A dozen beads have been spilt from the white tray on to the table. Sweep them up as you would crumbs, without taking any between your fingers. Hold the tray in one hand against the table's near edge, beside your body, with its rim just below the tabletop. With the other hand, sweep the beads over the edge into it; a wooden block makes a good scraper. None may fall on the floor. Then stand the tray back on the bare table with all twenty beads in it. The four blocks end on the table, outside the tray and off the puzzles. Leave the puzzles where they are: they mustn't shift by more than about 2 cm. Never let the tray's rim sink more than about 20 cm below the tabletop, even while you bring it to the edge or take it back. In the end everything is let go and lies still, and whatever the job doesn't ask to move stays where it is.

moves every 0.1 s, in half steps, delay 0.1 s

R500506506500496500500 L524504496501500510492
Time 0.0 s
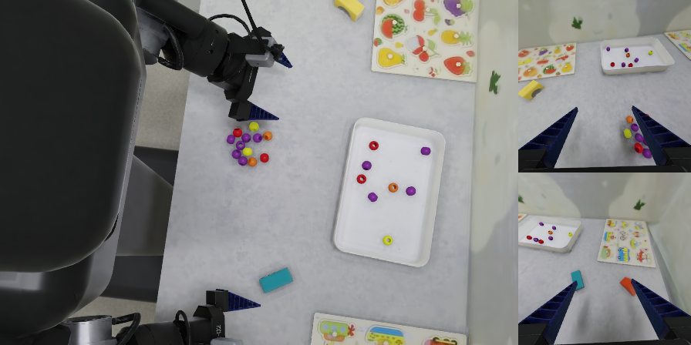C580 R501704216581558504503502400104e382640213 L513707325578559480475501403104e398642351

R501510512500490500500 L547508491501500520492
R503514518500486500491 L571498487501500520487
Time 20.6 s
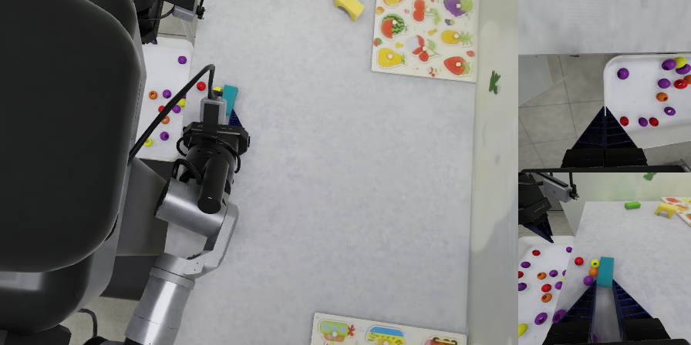C580 R481728326505557582600501494030e454667209 L445740366507599487488488401002e397622369

R459500517500482500490
R459502515498480500490
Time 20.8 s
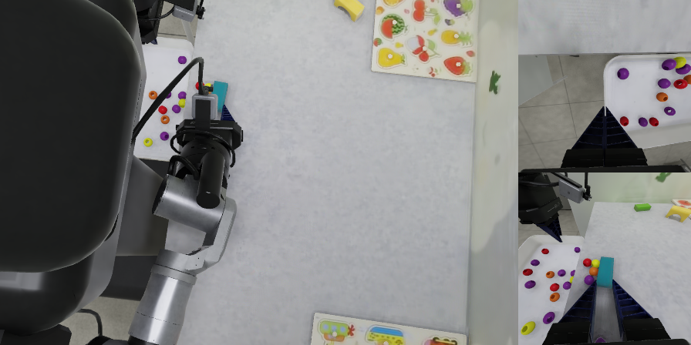C580 R478728327501557582600501498030e456667210 L445740366507599487488488401002e397622369

R461502515498480498490
R459502513500482500490
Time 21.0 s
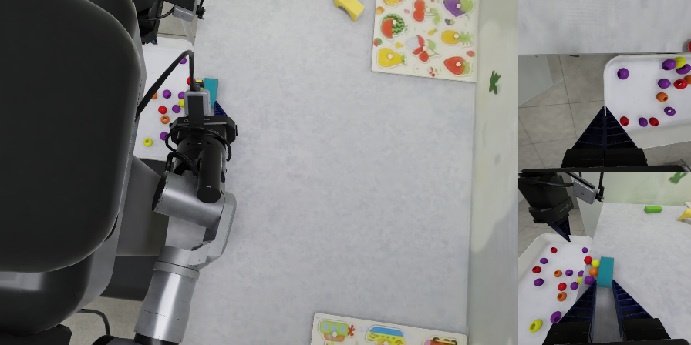C580 R473727329494557582600500507030e459666211 L445740366507599487488488401002e397622369

R457504509500484500490
R462502507500484500490
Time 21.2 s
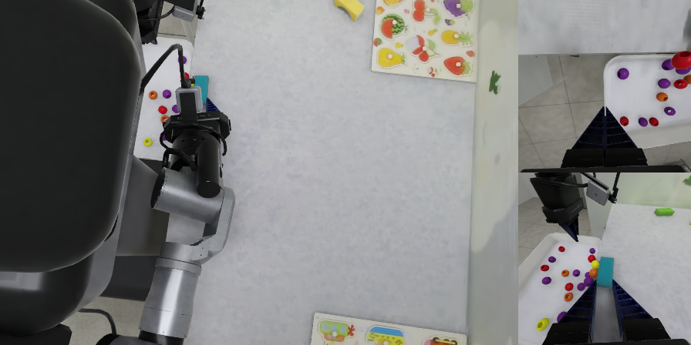C580 R468728330489557581599500513030e461666212 L445740366507599487488488401002e397622369

R476500506500490500490e521494507
R504474500500500498490
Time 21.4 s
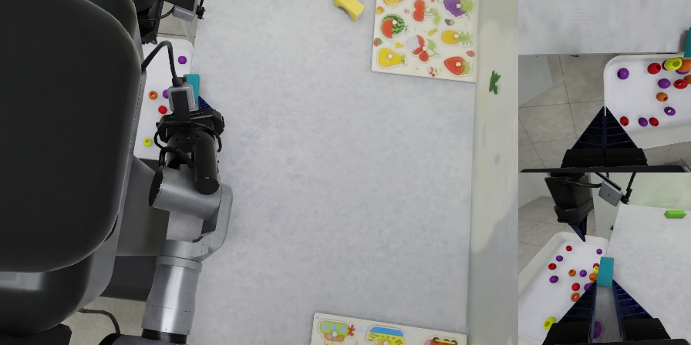C580 R466728331486557581599501516030e462665212 L445740366507599487488488401002e397622369

R518446497500506500490
R514458499
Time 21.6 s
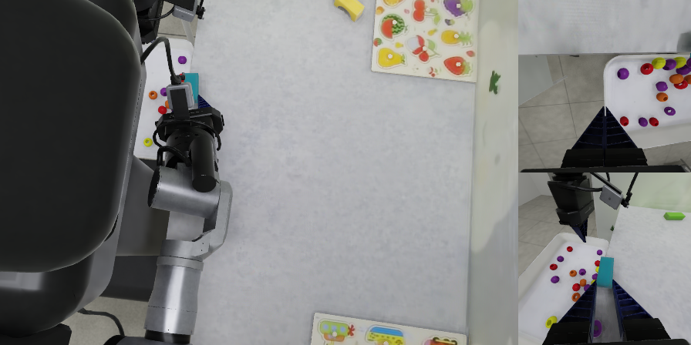C580 R467722331488558581599500515030e463665212 L445740366507599487488488401002e397622369

R502486500
R498504496
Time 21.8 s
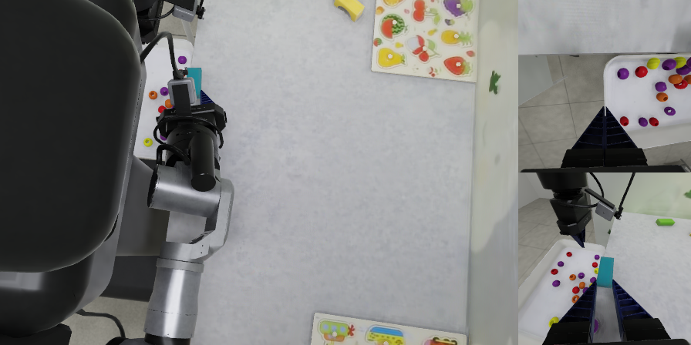C580 R468720331488557581599500514030e463665211 L445740366507599487488488401002e397622369

hold
hold
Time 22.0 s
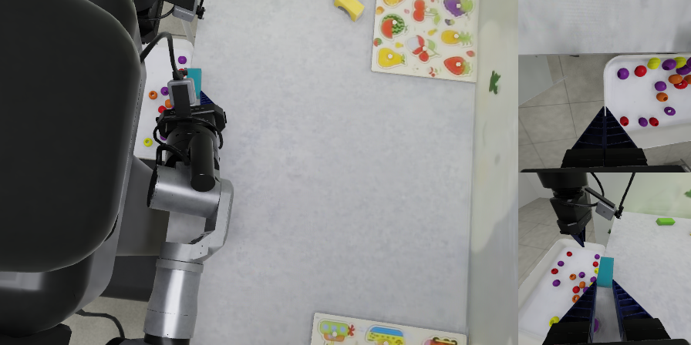C580 R468720331488557581599500514030e463665211 L445740366507599487488488401002e397622369

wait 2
R512500473498508500490
R526496446498518500490
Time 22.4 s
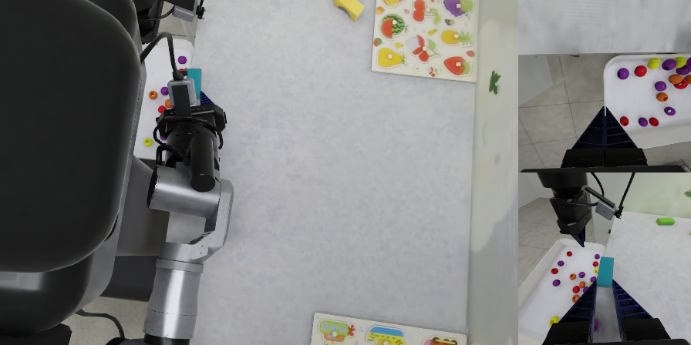C580 R469721329490557581599500512030e461665208 L445740366507599487488488401002e397622369

R531494436500522500490
R530492440502520500490
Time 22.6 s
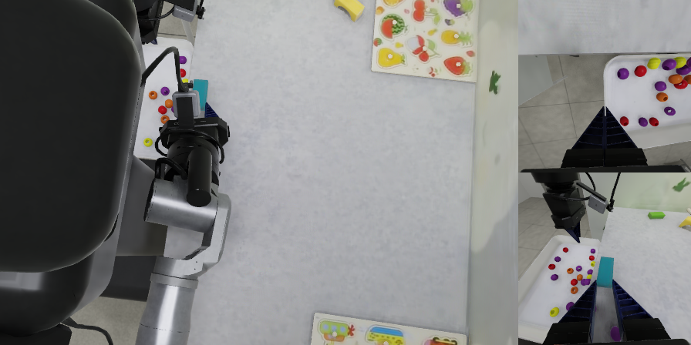C580 R471721324495558581600500506030e459665204 L445740366507599487488488401002e397622369

R530494442502520500490
R532496440502522500490
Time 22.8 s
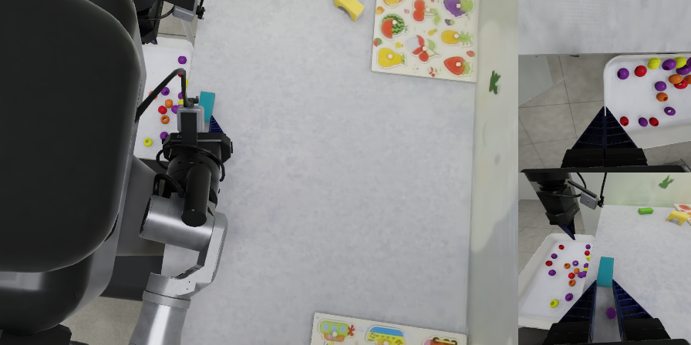C580 R475720316502558581600500497030e454664197 L445740366507599487488488401002e397622369

R532500440500522500490
R532506440500522500490
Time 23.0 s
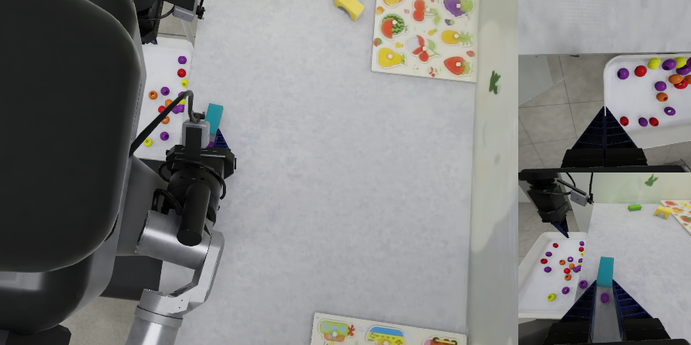C580 R478721311507558581600500491030e450663194 L445740366507599487488488401002e397622369

R530508444502520500490
R530512442500520500490
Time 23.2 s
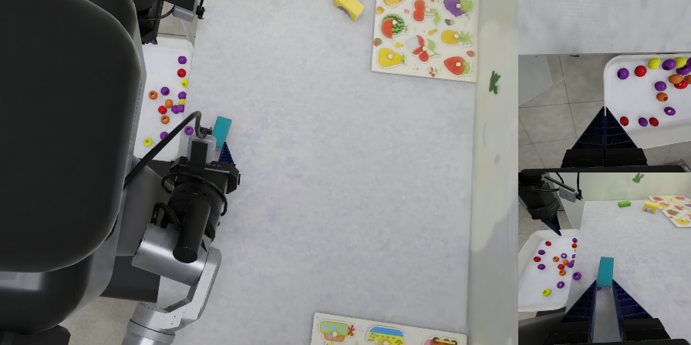C580 R481721304513558581599500484030e446661190 L445740366507599487488488401002e397622369

R520520466500512500490
R505528492
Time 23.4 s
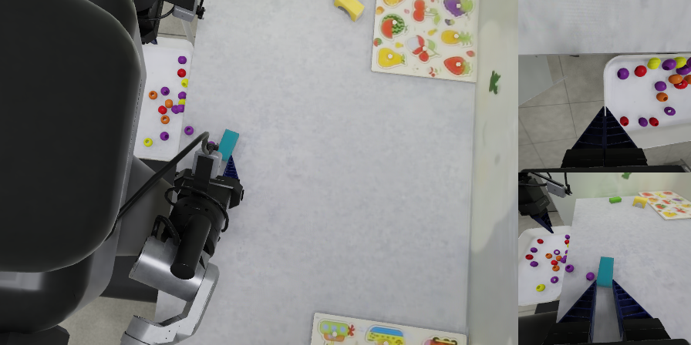C580 R484723298519558579597500477030e443660187 L445740366507599487488488401002e397622369

R498528502
R496520504
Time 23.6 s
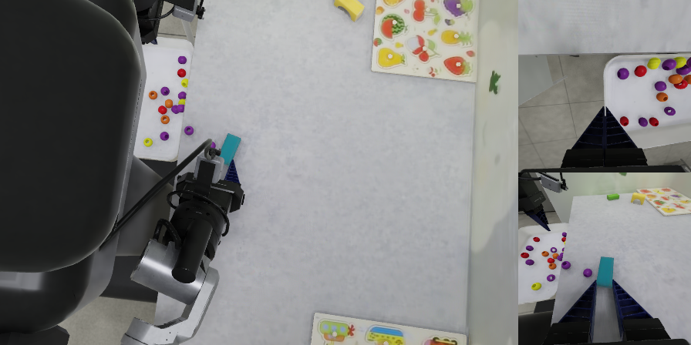C580 R484726298519558579597501477030e443660187 L445740366507599487488488401002e397622369

R489508513500494500490
R481502519502490500490
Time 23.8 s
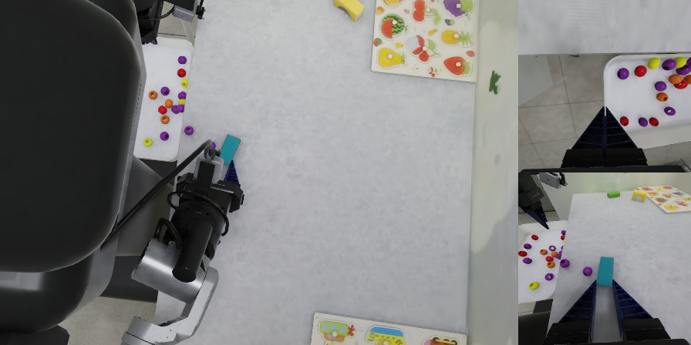C580 R483728299518558579597501477030e444661188 L445740366507599487488488401002e397622369

R474498526502486498490
R468500530500482498490
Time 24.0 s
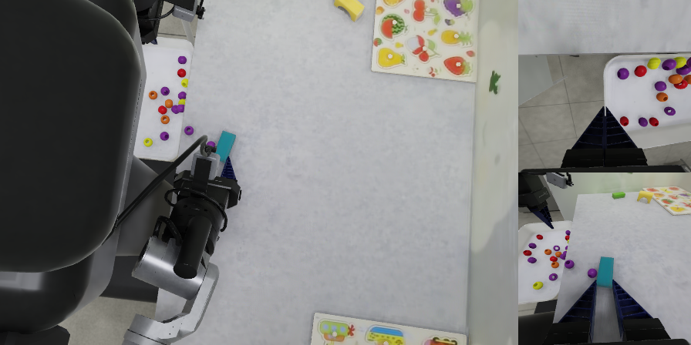C580 R480728301514558581598500483030e446661189 L445740366507599487488488401002e397622369

R466498535500480500490
R466500533500482500490
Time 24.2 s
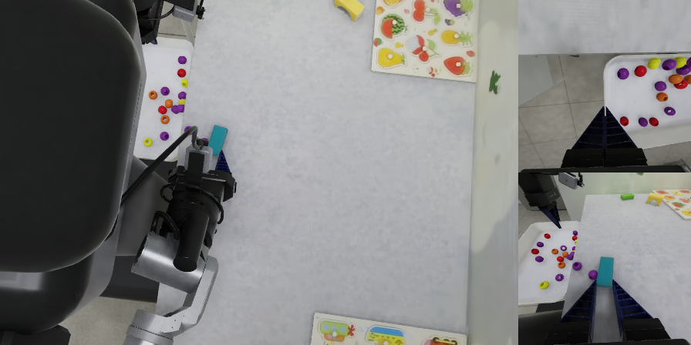C580 R477728304510557581599500488030e448661190 L445740366507599487488488401002e397622369

R466500531500482500490
R464500531500480500490
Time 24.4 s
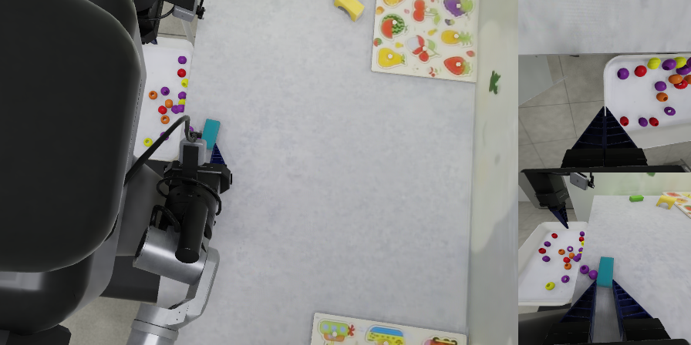C580 R473728308503557582600501496030e452662192 L445740366507599487488488401002e397622369

R468500530500480498490
R466500531500482498490
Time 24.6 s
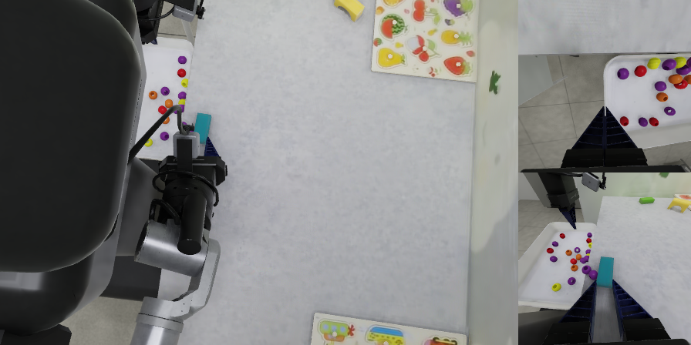C580 R469728311497557582600500503030e455662194 L445740366507599487488488401002e397622369

R468500528500482500490
R470500526500484500490
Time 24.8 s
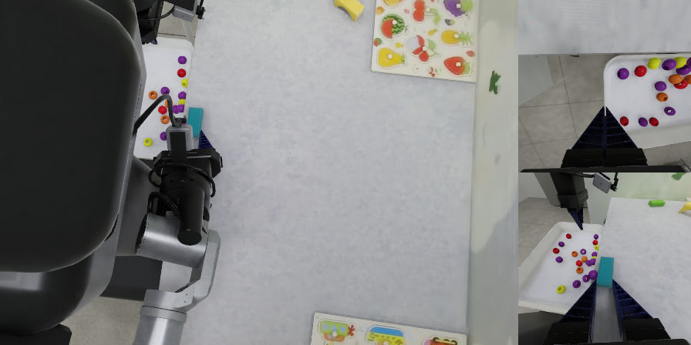C580 R466728314494557582600501507030e457662196 L445740366507599487488488401002e397622369

R487502515500490498490e509504515
R504472504500500500490
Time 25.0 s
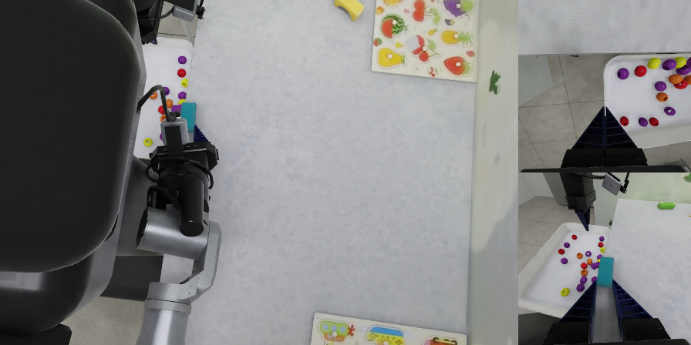C580 R463728316489557581599500514030e459662198 L445740366507599487488488401002e397622369

R520444499498508500490
R514454503
